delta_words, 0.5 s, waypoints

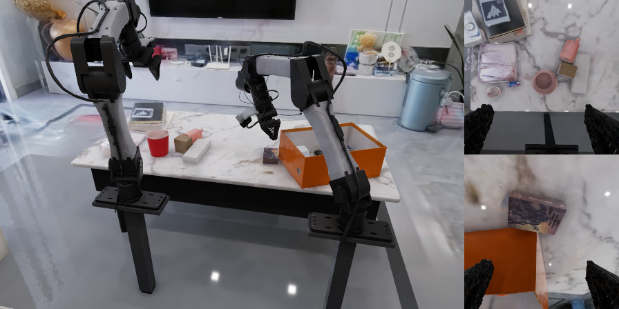R 135 491 1050, 31 95 7, -11 -4 99, 94. L -291 297 1063, 8 90 43, 98 1 -20, 94. Camera 602, 0 49 87, 100 0 0

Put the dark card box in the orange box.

R left 10 down 30 tipnear 3 ccw 3 tipleft 3 open 1 L right 0
